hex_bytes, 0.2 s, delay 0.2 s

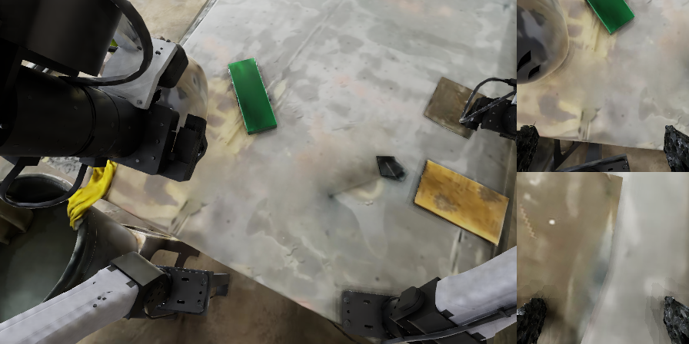R 498 542 319, 10 90 42, 94 5 -34, 88. L -134 282 163, 14 91 40, 94 1 -35, 93. Camera 552, -6 93 37, 100 6 0

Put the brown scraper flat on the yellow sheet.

8747328147A183487510B800800800800800800000
